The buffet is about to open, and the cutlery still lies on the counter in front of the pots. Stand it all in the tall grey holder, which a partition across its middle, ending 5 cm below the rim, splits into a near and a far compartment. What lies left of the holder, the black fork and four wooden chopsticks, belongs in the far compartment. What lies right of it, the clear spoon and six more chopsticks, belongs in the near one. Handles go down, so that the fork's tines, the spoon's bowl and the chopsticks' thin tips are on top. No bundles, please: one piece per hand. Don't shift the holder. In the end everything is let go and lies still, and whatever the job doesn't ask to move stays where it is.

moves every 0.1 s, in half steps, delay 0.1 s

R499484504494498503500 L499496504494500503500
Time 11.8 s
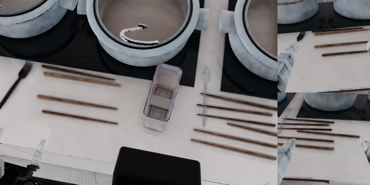C571 R587684254516513598599499484101 L427682285524510597597505475101

R500470508489498506500 L499492506489498506500
R499450518481498510460 L502484512483498509460
R501442526478498512460 L499482516478496512460
R501438536478498510461 L498484523476498513460
R500442541478498510480 L499486527474498513476
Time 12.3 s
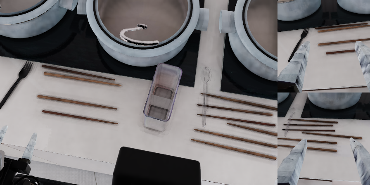C571 R586675259512526596599503487062 L427679287520522596597510477061

R503450546476500511492 L501490528474500513489
R502454553477498508500 L498490531474498511500
R499460557477498508500 L498494533474498511500
R497466560479498508500 L501494536472500511500
R490472565479496506500 L497498539472500511500
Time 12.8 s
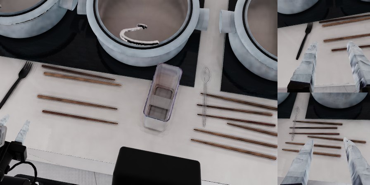C571 R586664271507545589599508488048 L426675294515541590596516477044

R494478566479500506500 L498498543474500511500
R491486569479498506500 L488504545471494509500
R491490569479500506500 L494506546471500509500
R488496567480498504500 L495510548471500508500
R486500568480498504500 L495514548473500507500
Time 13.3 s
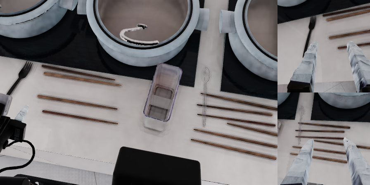C571 R583660288502561580599511489048 L425674303510560579594520473044

R486508566480500504500 L493518548473500507500
R484512568482500501500 L491520549473500507500
R484518566482500501500 L490522547473500507500
R482520565482500501500 L490526547472500505500
R481526561482500499500 L490528545474502505500
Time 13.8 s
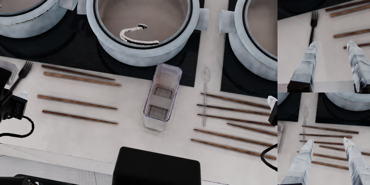C571 R578663304498572569599512490048 L423677314506575566593520469044

R481528559482500499500 L488530543476502504500
R480532557482500501500 L487532541476500502500
R478536555484500499500 L489534541476500502500
R477540551484500499500 L489536539476502502500
R475544550484500499500 L489538537478502502500
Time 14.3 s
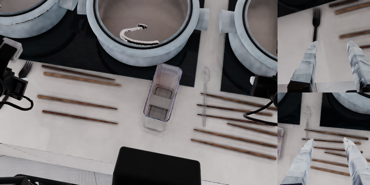C571 R572672319497583556599511490048 L419683324503587550591518464044

R476546547484502499500 L486540535478500502500
R476548543484500499500 L486540533478502500500
R475550539485500497500 L486542531478502500500
R474552537485500497500 L485542529480500500500
R474554533485500497500 L487544527480502500500
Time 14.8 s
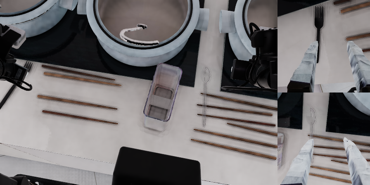C571 R565684329497589545599508490048 L416691332502593536591514460044

R476556533485500497500 L487544527480502500500
R475558527485500497500 L486546525480502500500
R474560525487500496500 L486548523482502499500
R475562521487500496500 L484556521479502498500
R477560519487502496500 L484558521477502498500
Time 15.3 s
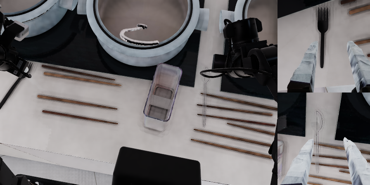C571 R558697336498594535599505490048 L412699337502597523590509456044

R486540511491502496500 L488544514484500499500
R489532506493500497500 L492536510487500498500
R491528506493500497500 L493528505489500498500
R491528506493502497500 L493524507491500498500
R493530503493502497500 L495522505491500498500
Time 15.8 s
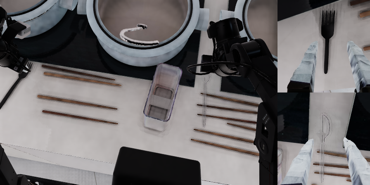C571 R554706338500596528599503490048 L409707340502599512589503455044

R496524501 L497518505494500499500
R498516500 L499514504496502499500
R498514500498502498500 L498512502496502499500
R498514502495502497500 L498512502
R498516502 L498512502496500499500
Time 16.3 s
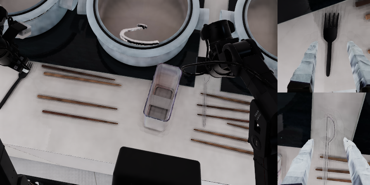C571 R552711339501597525600502490048 L408711341503600508589501454044

R498514502 L498510502
R502506500 L500508502
R504504499 L502504500
R506502499
R504500501
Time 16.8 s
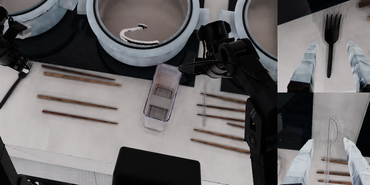C571 R551714339501597524600501490048 L408712342503600507589500454044

R504500501
R504498501
R504500499
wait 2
R502510500498498500492 L502510500498502498500
R500518500498496500492 L502522498498506498500
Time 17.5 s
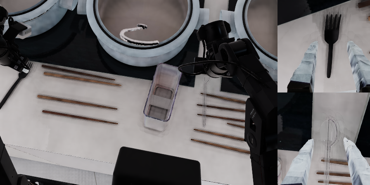C571 R551714339502597524599501490046 L408712342504600507589500454044

R500524498 L502530498498506500500
R500526498 L501530496
R500520498 L502522498
R500514500 L500518498
R500512502 L500516500
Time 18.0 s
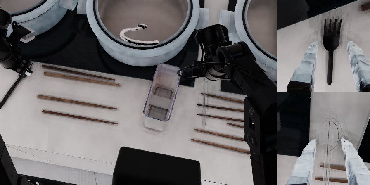C571 R551719339502597523600500491041 L408718341504600506588499452044

R502514500 L502518498
R502514500 L502518498
R502508500 L500512498
R500506500 L500508500
R500508500 L500508500
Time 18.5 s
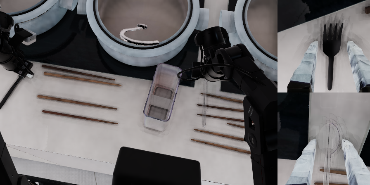C571 R551721339502597523600500491041 L408721341504600506588499452044

R500508500 L500508500
R500508500 L500508500
R502508500 L500508500
R502508500 L500508500
R500508500 L500508500
R502508500 L500508500
R502508498 L500508500
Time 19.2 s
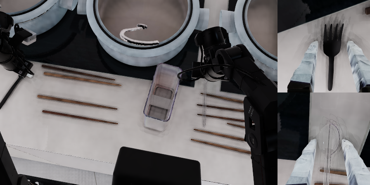C571 R551721339502597524600500491041 L408721341504600506588499452043

R500508498 L500508500
R502508498 L500508500
R502508498 L500508500
R502508498498498498460 L500508500498502500460
R502508498498498498460 L500508500498502500460
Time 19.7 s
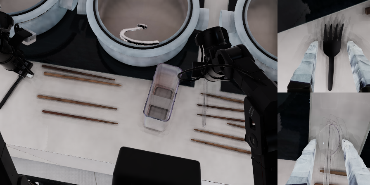C571 R551721339502597524600500491035 L408721342504600506588499452036

R497506496496500501471 L500508498498502500471
R497506496496500501472 L500508498498500500475
R498506498498500500472 L500508498498500500475
R498506498 L499508496498500500475
R498484498504500499490 L500486498504500497490
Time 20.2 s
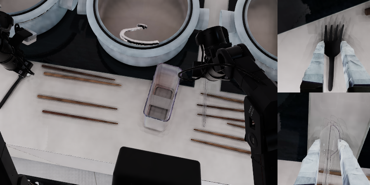C571 R551721339502597524600500492029 L408721342504600507587499451024

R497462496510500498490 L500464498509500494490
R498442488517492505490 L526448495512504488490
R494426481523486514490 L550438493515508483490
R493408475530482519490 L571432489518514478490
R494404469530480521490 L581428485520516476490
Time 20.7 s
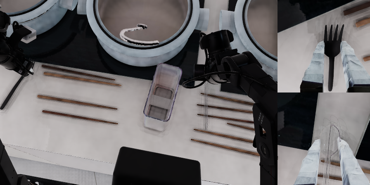C571 R550714336494594533600507500029 L415714341515598513585493448024

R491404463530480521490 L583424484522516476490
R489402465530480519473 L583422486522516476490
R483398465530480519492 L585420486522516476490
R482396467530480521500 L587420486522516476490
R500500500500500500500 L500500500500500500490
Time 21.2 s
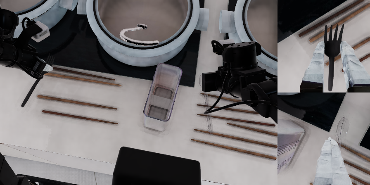C571 R545694328469581549595522522000 L435698338539589523575483436024

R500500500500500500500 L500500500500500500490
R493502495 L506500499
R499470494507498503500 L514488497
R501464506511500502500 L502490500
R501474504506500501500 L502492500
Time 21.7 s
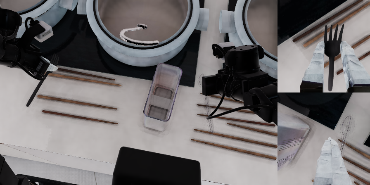C571 R544694327467581548594524524000 L437697337541588523574482435024

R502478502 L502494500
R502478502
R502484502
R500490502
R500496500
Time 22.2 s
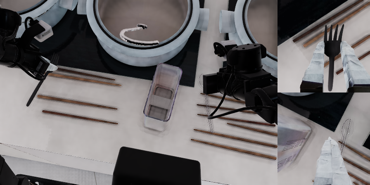C571 R544692327466580550594524525000 L437697337541588523574483435024

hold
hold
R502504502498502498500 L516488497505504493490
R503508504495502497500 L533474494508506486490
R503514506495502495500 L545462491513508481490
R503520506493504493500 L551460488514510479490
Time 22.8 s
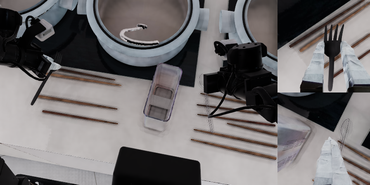C571 R545692328468581550594523524000 L442693337548584525571480433024

R503522506491504494540 L550458486514512479490
R501520506491502494540 L550458486515512481490
R501518506491502494530 L551458488515512481490
R501518506491504494510 L551458488515512481490
R501518508491504494500 L551460488515512483490
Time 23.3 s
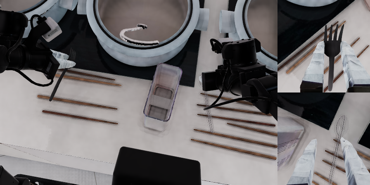C571 R546696329474586545596519520040 L455683335565570529560476424024

R501520506491502496500 L550460486515514483490
R501520506491504496500 L550458486515514483490
R503520506491504494500 L550460486515512483490
R503520507491504494500 L552460486515514483490
R501518508491502494500 L552460486514514485490
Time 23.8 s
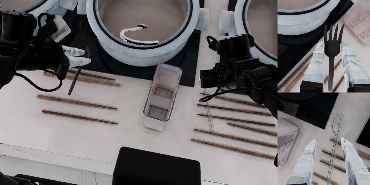C571 R547699330479590539597515516040 L467672333578555530548478415024

R501520506491502494500 L550460486514514485490
R501518506493504493500 L552460486515514483490
R501518506493504493500 L552460486515514483490
R501520506491502494500 L554462486513514483490
R501520506491504494500 L554462486513514483490
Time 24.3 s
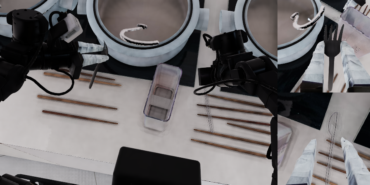C571 R548703331485593533598511514040 L480662330588539526535483408024

R501520508491504494500 L556464485513514483490
R501518506491502496500 L556466485513512481490
R501518508493504495500 L556466485512512479490
R503518507493504493500 L558470485512514479490
R503520506491504494500 L561472487512514479490
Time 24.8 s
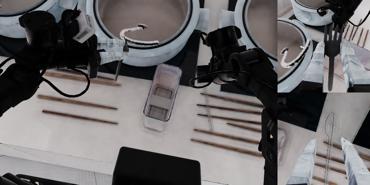C571 R549707332491596526599507510040 L494650327596519521523490403024

R501520506491504494500 L561474487510514480490
R501518506493502493500 L559478489508512480490
R499512504495502497500 L540490495506508489490
R499510504498502498500 L534496496503504493490
R501510504497502496500 L532492498501502494490
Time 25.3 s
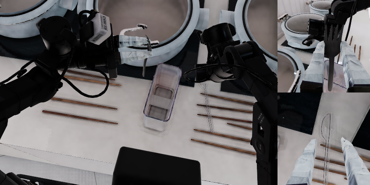C571 R550710333495598521600503508040 L506642324599502512512496401024

R501512504 L534486496503504493490
R498514502 L528490497503504493490
R500512502498502498500 L522494500
R500508500 L518498501502502498490
R500510500 L516496501
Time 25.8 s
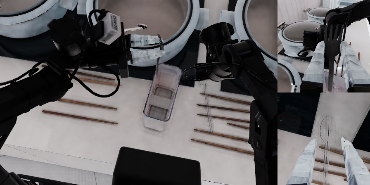C571 R550711334497598520600501507040 L512638323599496510509497400024

R500508500498500498500 L514498501502500498490
R500508502 L514496501501500496490
R500510502 L516498499
R500508502 L511502502
R500506500 L506504501
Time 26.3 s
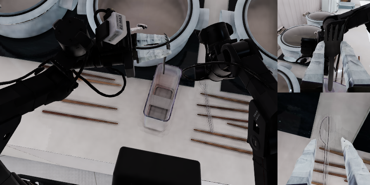C571 R550712334498598519600501507040 L515636322599493508508499400024

R500506500 L503506504
R500506500 L503506504
R500504500 L501506504
R500504500 L501506504
L501504504
L501504504
hold
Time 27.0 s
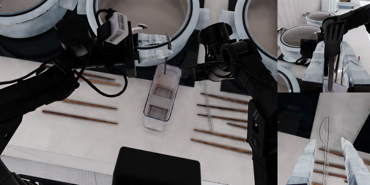C571 R550713334498598518600501507040 L515637322599494509509498400024

hold
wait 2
R500506500 L500520500500502502490
R500510500498500500500 L500542500501502504490
R500514500 L504564501500500508490
R500516500 L509574502498500511490
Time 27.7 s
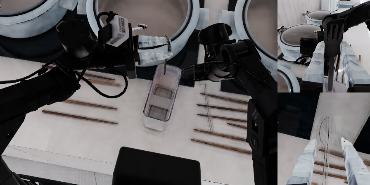C571 R550714334498598518600501507040 L515641322600495508508500400024

R500516500 L512572500498502511490
R500516500 L512570500498500511490
R502514500 L512570498498500511490
R502516500 L511572496498502513490
R502514500 L512572498498502513490
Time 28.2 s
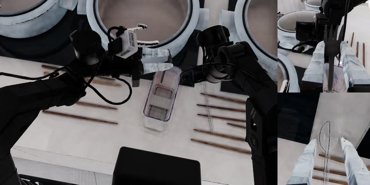C571 R550717335498598518600501507040 L518656323600503509509500400024

R500514502 L512572498498500511490
R502516500 L512570498498500511490
R502518498 L511570496498502511490
R502514498 L509552496499502506490
R502506500 L507538497
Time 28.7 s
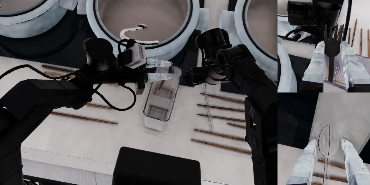C571 R550721335498598518600501507040 L520671323599511508508501400024

R502506500498500498460 L504520497498500502514
R502506500498500498460 L502510498498500502511
R500506498498500500472 L500504498500500502508
R500506498498500500472
R499506496498500500472
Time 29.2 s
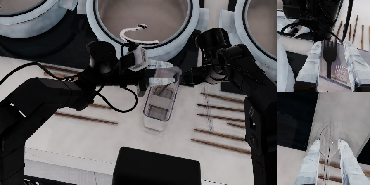C571 R550721335499598518600500507028 L521675323599513509509501400034

R500504498
R500482498504500501490 L481490495
R500460498511500502490 L462482495
R494444491518494507490 L454482494500502510500
R486430488527490513490 L454486492500502520500
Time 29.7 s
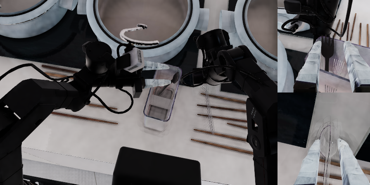C571 R550719334498598520600501507028 L517675321599516507507500400034

R482424479530484519490 L453488490499502529500
R480424471530480521490 L451482489500502533500
R484424470530482521490 L451484489500502533489
R486424470530482521490 L451488489502502532489
R486424470530480519490 L453498488502502532494
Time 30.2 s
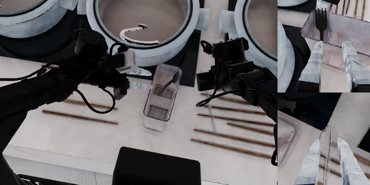C571 R545702330477588542596514524028 L506677318590544503504499400027

R489424472530478519490 L453506488504504532500
R491422473530478519490 L455512486506504529500
R493422473530478519490 L455518486504504530500
R493420473530478519490 L457524486506506531500
R493422473530478517490 L459528487508506531500
